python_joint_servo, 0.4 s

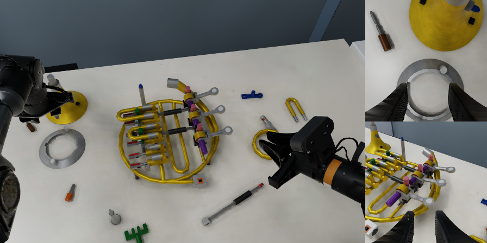R joints -6 59 -16 -77 -37 55, 267 -191 198, 76 49 -42, 54 -84 1, 21. L joints -1 119 -103 11 65 -18, 482 305 108, 25 7 -97, 15 -99 -4, 42. Camera -5 37 736, 54 -9 -83, -17 -99 0
right.servo_j([-0.109, 1.029, -0.271, -1.347, -0.645, 0.968])
right.gripper.move(0.021)
left.servo_j([-0.015, 2.077, -1.792, 0.196, 1.128, -0.307])
left.gripper.move(0.042)

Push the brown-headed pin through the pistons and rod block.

left.servo_j([0.095, 2.202, -1.861, 0.263, 1.079, -0.648])
